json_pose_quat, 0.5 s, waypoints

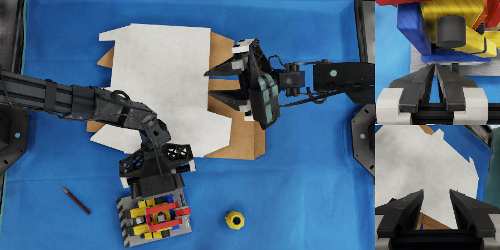R 91 -40 152, 10 86 -50, 76 26 59, 34. L -121 57 53, -62 -16 -77, -24 97 -1, 0. Camera -129 24 789, 20 -2 -98, 1 -100 2
{"right": {"position": [0.091, -0.040, 0.152], "rotation": [0.172, -0.386, -0.775, -0.469], "gripper": 0.034}, "left": {"position": [-0.121, 0.057, 0.053], "rotation": [0.336, 0.112, -0.934, 0.048], "gripper": 0.000}}

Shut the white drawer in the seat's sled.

{"right": {"position": [0.125, -0.053, 0.124], "rotation": [0.097, -0.219, -0.813, -0.531]}, "left": {"position": [-0.129, 0.056, 0.051], "rotation": [0.336, 0.106, -0.935, 0.044]}}
